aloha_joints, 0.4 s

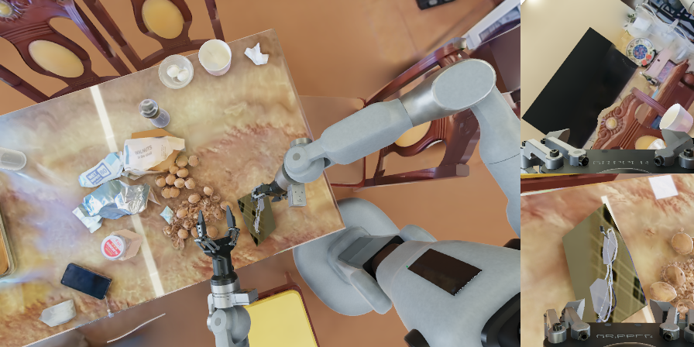R joints -154 -84 94 84 29 -10 -37, 428 184 100, 0 48 -88, 62 69 37, 71. L joints 7 7 71 -114 -10 -26 -30, 494 291 301, 85 -53 3, -29 -50 -81, 101. Camera 427 191 1102, 7 -6 -100, -65 -76 0
[0.120, 0.118, 1.248, -1.984, -0.181, -0.454, -0.524, 0.99, -2.690, -1.463, 1.633, 1.471, 0.499, -0.167, -0.646, 0.70]

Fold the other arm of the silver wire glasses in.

[0.120, 0.118, 1.248, -1.984, -0.181, -0.454, -0.524, 1.00, -2.646, -1.440, 1.660, 1.514, 0.518, -0.185, -0.669, 1.00]
